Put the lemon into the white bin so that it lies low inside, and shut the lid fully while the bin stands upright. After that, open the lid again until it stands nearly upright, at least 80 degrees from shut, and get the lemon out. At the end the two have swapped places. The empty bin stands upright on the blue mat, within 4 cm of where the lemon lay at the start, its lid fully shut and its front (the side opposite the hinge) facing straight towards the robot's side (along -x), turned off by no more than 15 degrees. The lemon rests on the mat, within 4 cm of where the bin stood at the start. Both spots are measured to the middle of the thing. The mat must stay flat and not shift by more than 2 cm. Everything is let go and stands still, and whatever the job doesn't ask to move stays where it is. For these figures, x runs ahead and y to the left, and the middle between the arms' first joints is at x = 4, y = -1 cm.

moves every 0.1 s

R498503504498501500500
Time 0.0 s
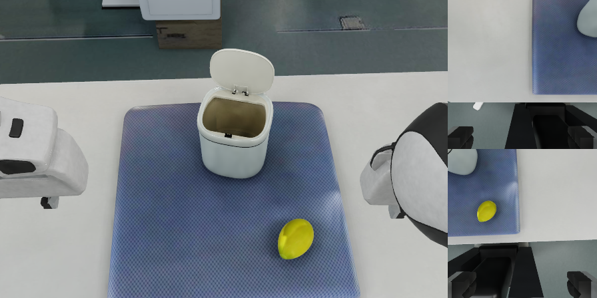C556 R559632314498600496600502500078e563543202 L434627315500600502600500503078e437544198

R497506509495503501500
R492513520489506502500
R488520531483510503500
R484528541477512503500
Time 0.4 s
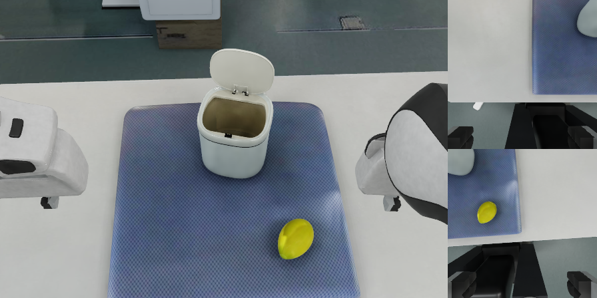C556 R558634317496599490600503495078e562541211 L434627315500600502600500503078e437544198

R481533549472513504500
R478536554470514504500
R478537556469515504500
R477538555470515504500
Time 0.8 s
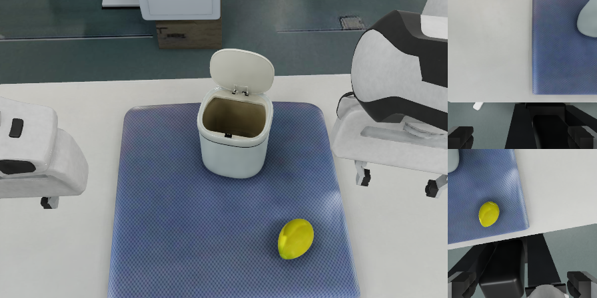C556 R553642329490594466598504481078e561538240 L434627315500600502600500503078e437544198

R476538552471516505500
R475539545472517506500
R473540538474518507500
R473542532476519509500
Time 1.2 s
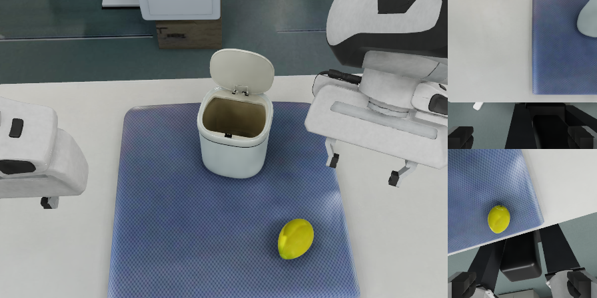C556 R546653340477582447593503464078e561545267 L434627315500600502600500503078e437544198

R473543527477520509500
R475546521478519509500
R477548517480518509500
R480554509482513508500
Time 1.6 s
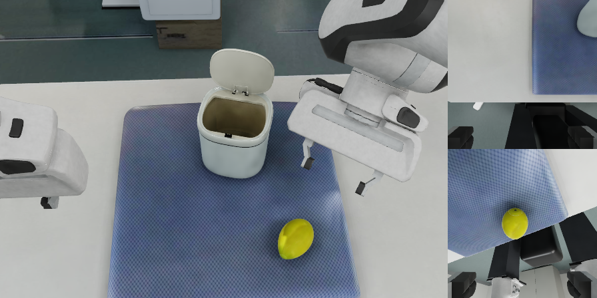C556 R538666345461569439585502448078e561555284 L434627315500600502600500503078e437544198

R483557503484509508500
R486549499487505506500
R489540499490503505500
R492523501494502504500
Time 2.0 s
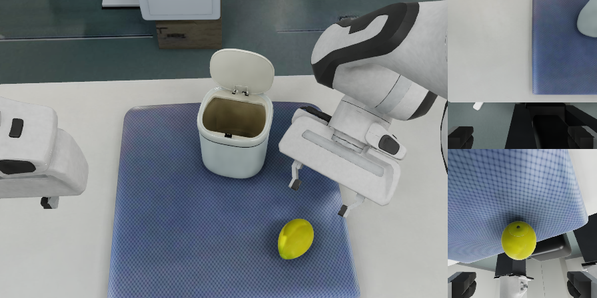C556 R535681344455560434582499443078e561564294 L434627315500600502600500503078e437544198

R494510503497501503500
R496502504498501502500
R497498504
R498498503
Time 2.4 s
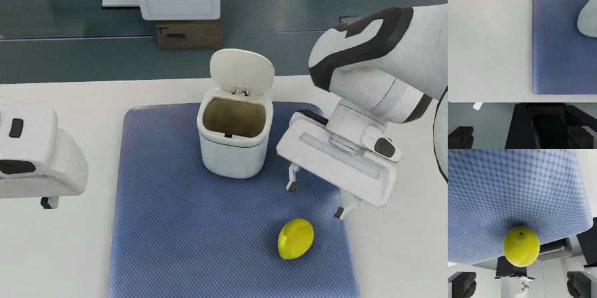C556 R535683344454559433582499443078e561566296 L434627315500600502600500503078e437544198

R498499501
R498500500
hold
hold
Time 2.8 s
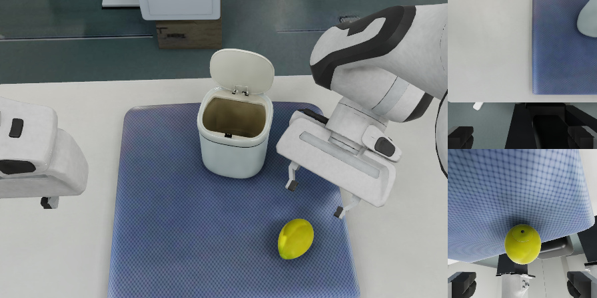C556 R534683344453557433582500443078e561566296 L434627315500600502600500503078e437544198

hold
hold
hold
hold
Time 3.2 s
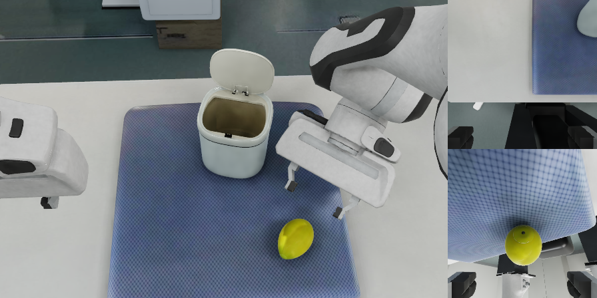C556 R534683344453557433582499442078e562567296 L434627315500600502600500503078e437544198

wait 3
R499502498
R497505496
R494513491501499500500
R490521486501498500500
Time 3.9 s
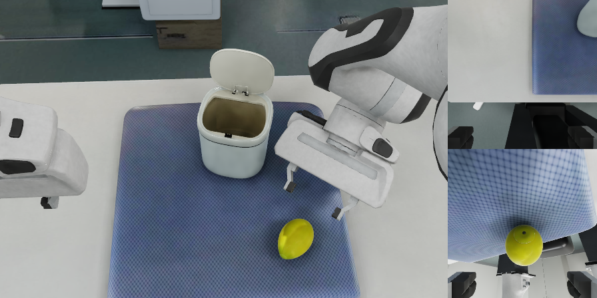C556 R533684344453556432582499443078e561567297 L434627315500600502600500503078e437544198

R488527482
R487531480502498500500
R489529481502498500500
R491525483503498500500
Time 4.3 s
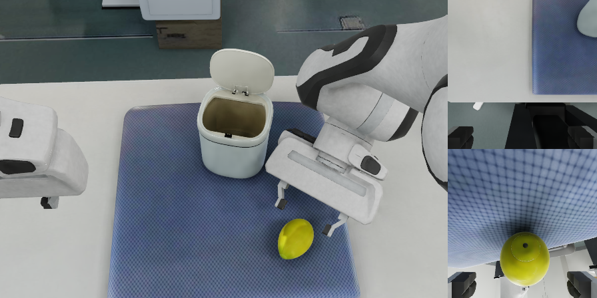C556 R530690339454555430582497443078e560570298 L434627315500600502600500503078e437544198

R494518488504498500500
R496513491505498500500
R498508494505498501500
R500506495505499501500
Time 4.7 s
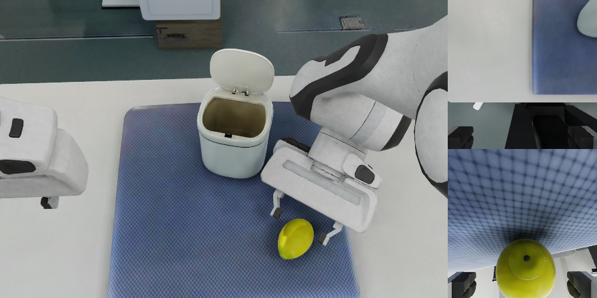C556 R528693337454555430583497444078e560571299 L434627315500600502600500503078e437544198

R500505496505499501495
R501505496505499501495
R501505496505499501494
R501505496504499501494
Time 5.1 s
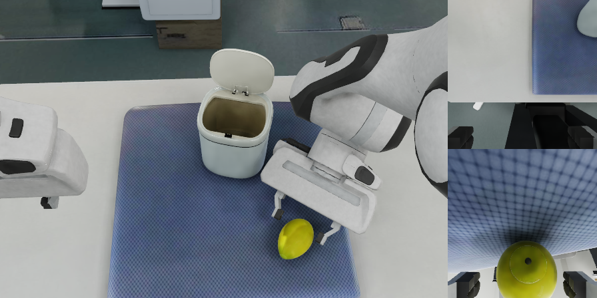C556 R528694337454555431583498444065e560571299 L434627315500600502600500503078e437544198

R501504496503499500494
R501501497502499500494
R501499498502499499494
R501497499501499499494
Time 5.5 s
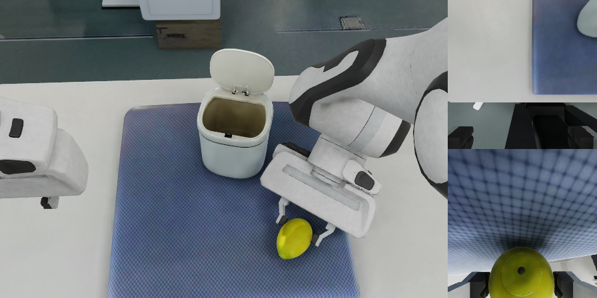C556 R528695336454557431583500445054e559570299 L434627315500600502600500503078e437544198

R501497500501500499494
R501497500500500500494
R501499500500500500494
R501500500500500500494
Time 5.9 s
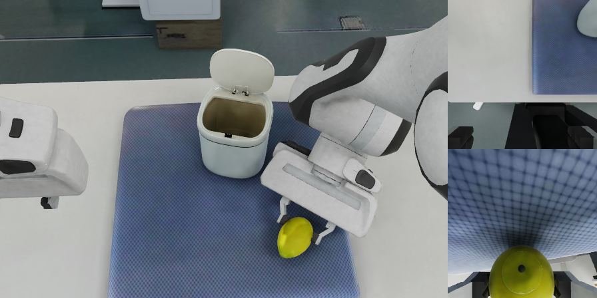C556 R529694336455557432583500445050e559569298 L434627315500600502600500503078e437544198

R500501500499500500495
R500501500499500500495
R499501500500500500507
hold
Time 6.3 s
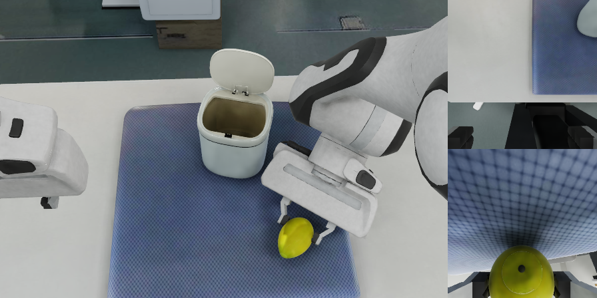C556 R529694336455557432583500445050e559569298 L434627315500600502600500503078e437544198

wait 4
R500494501
R500486501
R499471504504498498500
R497456507507497496500
R494445512514493491500
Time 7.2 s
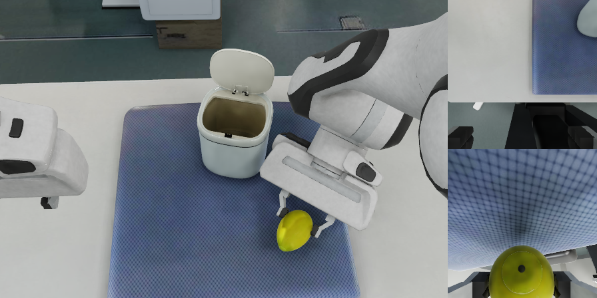C556 R528689338456561434584502446050e558565295 L434627315500600502600500503078e437544198

R492440516520490486500
R490440519525489482500
R489443519527488480500
R490449519528489481500
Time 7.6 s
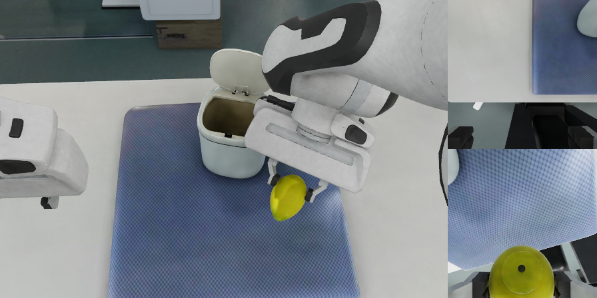C556 R523672346472580448590504457050e554554282 L434627315500600502600500503078e437544198

R492455519529489482500
R493462519530489484500
R494467520530490485500
R492471522529490486500
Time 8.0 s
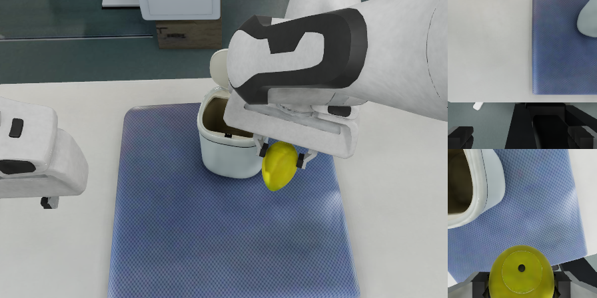C556 R519661354488596473595504470050e552547270 L434627315500600502600500503078e437544198

R490473524529491487500
R482478533523493489500
R475483542518495491500
R467491553511498494500
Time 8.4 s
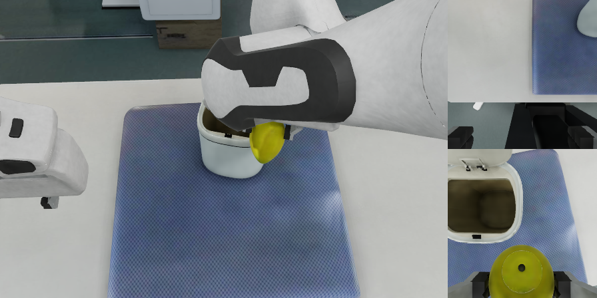C556 R513654362497600496598502480050e550545267 L434627315500600502600500503078e437544198

R461497565506500496500
R465503563502501497500
R471508556500502497500
R483509538498503497500
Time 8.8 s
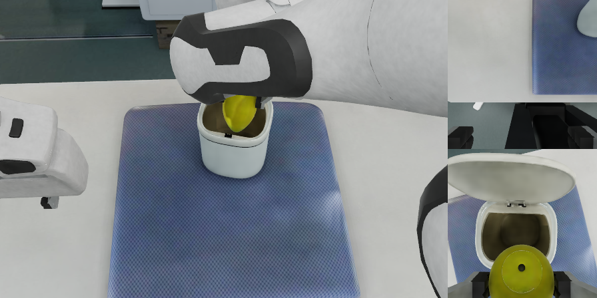C556 R503652376497600501598503482050e546550275 L434627315500600502600500503078e437544198

R491506524498503497500
R496503514498503497500
R499500509498502497500
R500498506498502497500
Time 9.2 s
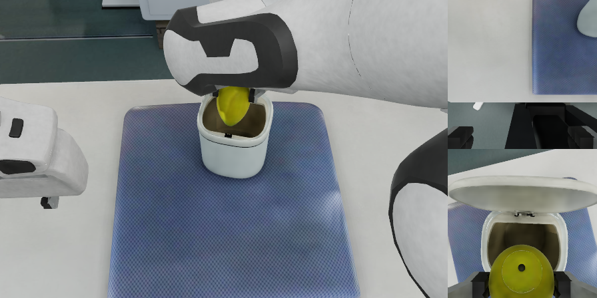C556 R501654379498600501598502481050e544553279 L434627315500600502600500503078e437544198

R500499505498502497500
R500500505499502498500
R500501504
R501502503
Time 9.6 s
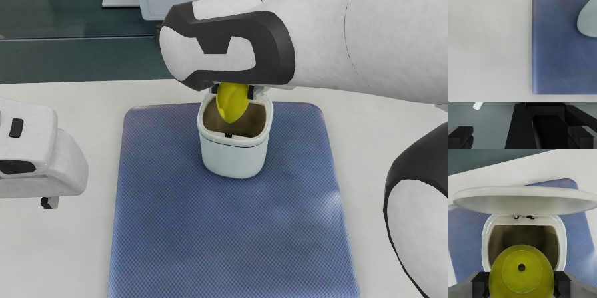C556 R501653380500600500598500480050e544554279 L434627315500600502600500503078e437544198

R501501501
hold
hold
hold
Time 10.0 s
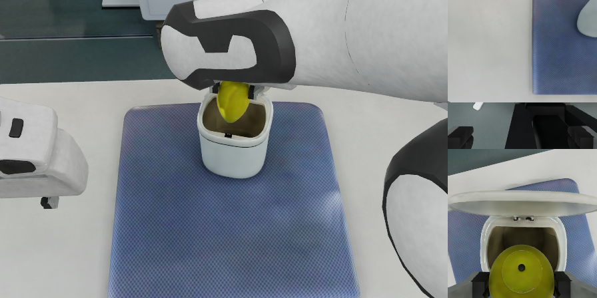C556 R501654381500600500598500479050e544554280 L434627315500600502600500503078e437544198

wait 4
R501502499
R501506499
R501515500500501500500
R501524500
R501535500
R501543501501502500500
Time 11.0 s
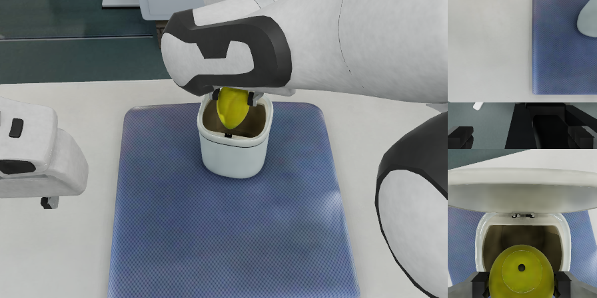C556 R501659380500600498598499479050e544556282 L434627315500600502600500503078e437544198

R500547502
R501549502
R501544502
R501540502
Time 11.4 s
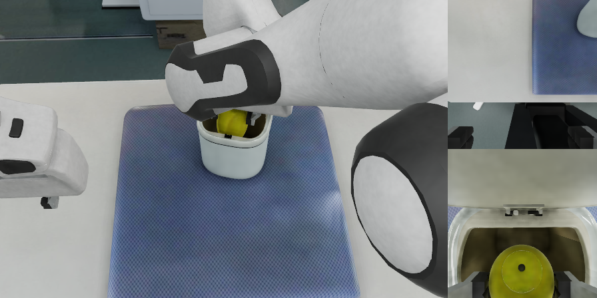C556 R501672380501600497597499478050e542560287 L434627315500600502600500503078e437544198

R501532503
R501526503503500500500
R501520503503500500500
R502515503503500500500
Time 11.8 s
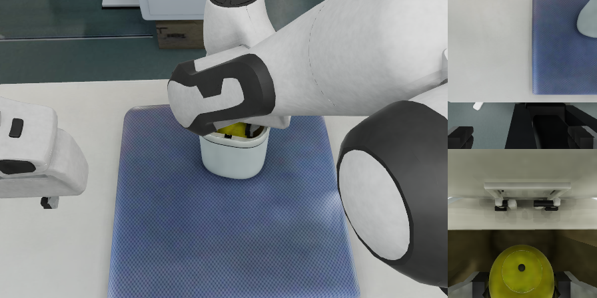C556 R501679380500600497597499478050e541563290 L434627315500600502600500503078e437544198

R502510503503500500500
R502507504503500500500
R502505504503500500500
R502504504503500500500
R502504504503500500500
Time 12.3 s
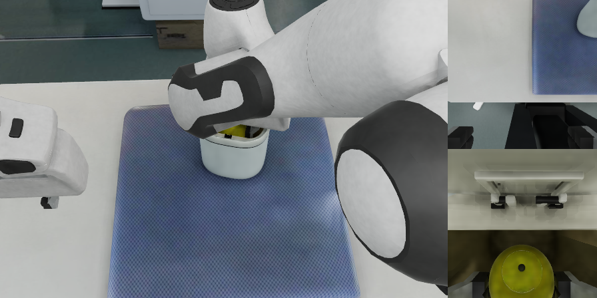C556 R501680380500600497597499478050e541564290 L434627315500600502600500503078e437544198

R502504504503500500500
R501504502
R500504500
R499503499
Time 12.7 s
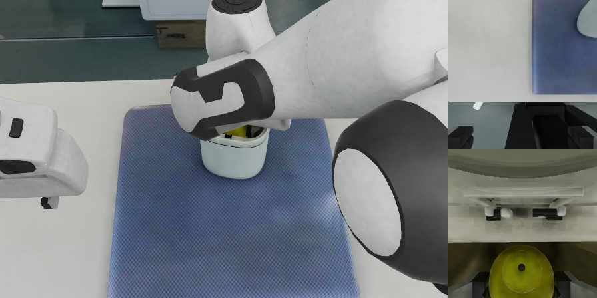C556 R501680381500600499597500478050e541564291 L434627315500600502600500503078e437544198

R499501498
R499500498
R500500498
R500500498
R500500498
R500500498
R500500498
R500500498
R500500498
R500500498
R500500498
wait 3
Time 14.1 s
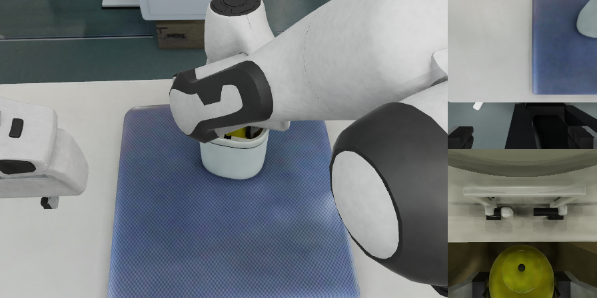C556 R501681381501600500598499478050e540564290 L434627315500600502600500503078e437544198

hold
hold
R500500500500501500514
R500500500500501500513
R500500500500500500508
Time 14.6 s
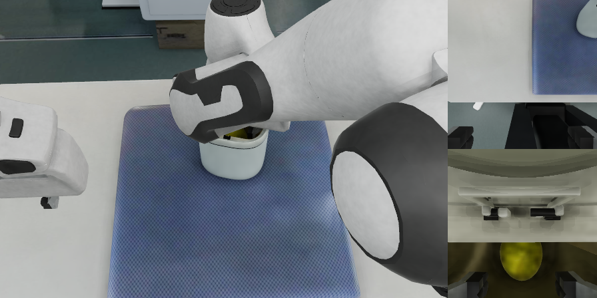C556 R501681381501600500597499478057e540564290 L434627315500600502600500503078e437544198

R500500500500500501505
R500500500500500501505
R500500500500500501505
R500500500500500500505
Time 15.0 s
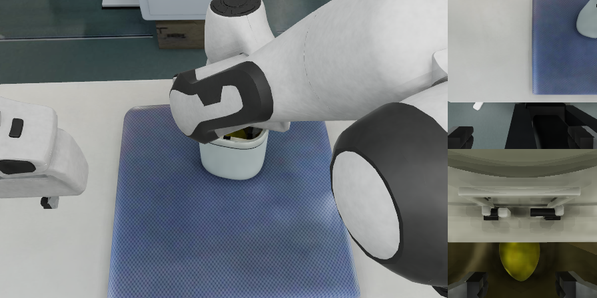C556 R501681380501600500597499478057e540564290 L434627315500600502600500503078e437544198

R500500500500500500505
R500498500500500500505
R500496500500500500505
R500493500500496500505
R501490500500492500505
R501491501500486500505
R502493501500482500505
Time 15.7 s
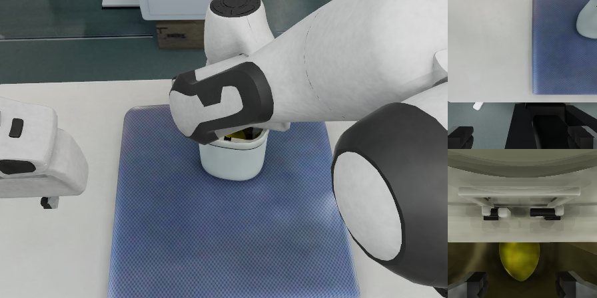C556 R501680380500600499599500483057e540564290 L434627315500600502600500503078e437544198

R503496502500484500505
R503498503500488500505
R503499504500492500505
R503501504501494500505
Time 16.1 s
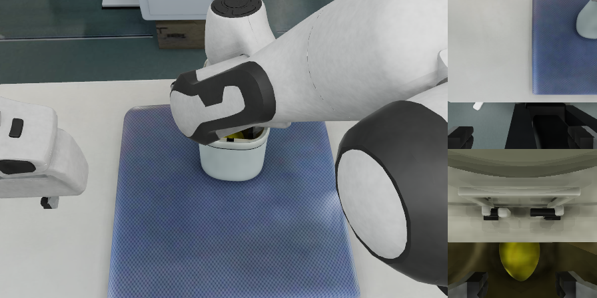C556 R501681379500600499600500491057e541564290 L434627315500600502600500503078e437544198

R503500504501495500505
R503500504501495500505
R503500504501496500505
R503500504501496500505
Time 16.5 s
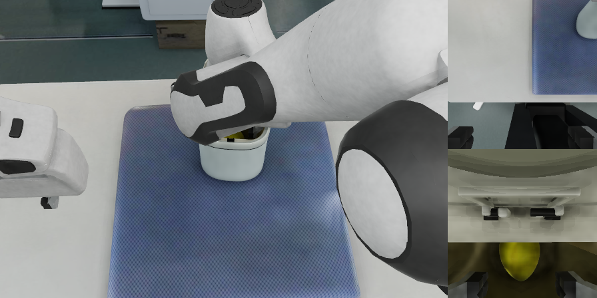C556 R501681379500600499600500492057e541564290 L434627315500600502600500503078e437544198

R503500504501496500505
R502500504501497500505
R502500504500498500505
R501500503500499500505
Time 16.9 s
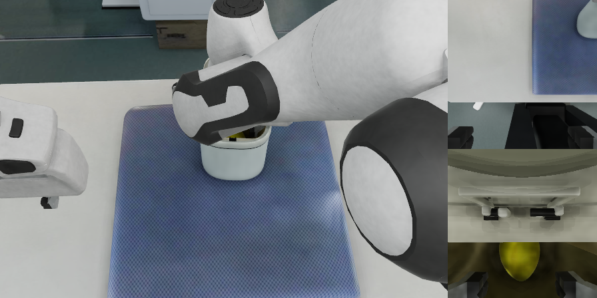C556 R502680380500600500600500495057e542564290 L434627315500600502600500503078e437544198

R500500503500499500505
R499500503500500500505
R498500502500500500505
R498500502500500500505
R498500502500500500505
R498500502500500500505
R498500502500500500505
R498500502500500500505
R498500502500501500505
